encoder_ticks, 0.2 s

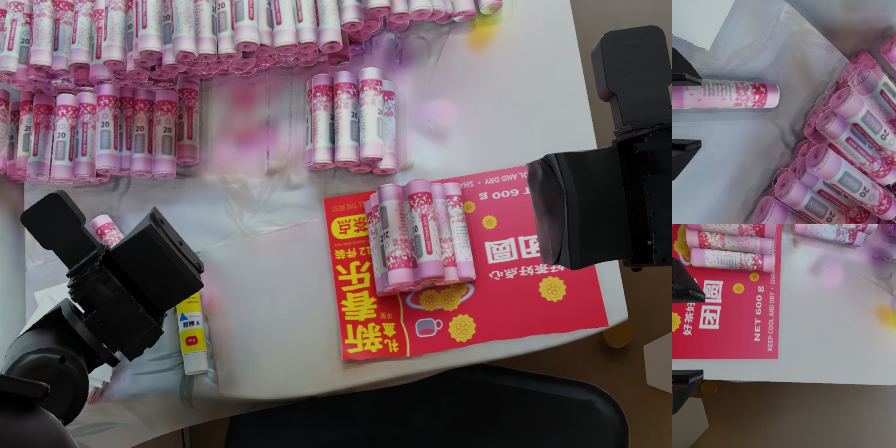R joints -42 -75 75 -120 -115 37 -36, 328 -236 130, 22 24 -95, 19 -96 -20, 50. L joints 31 27 -12 -122 65 21 76, 281 301 48, 39 45 -80, 65 -75 -10, 42. Camera 141 -197 852, 22 28 -94, 6 -96 -27
1566,1193,2905,684,737,2471,1634,50,2400,2356,1908,655,2787,2287,2910,42

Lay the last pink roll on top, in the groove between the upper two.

1566,1193,2905,684,737,2471,1634,50,2427,2362,1937,648,2768,2287,2915,42
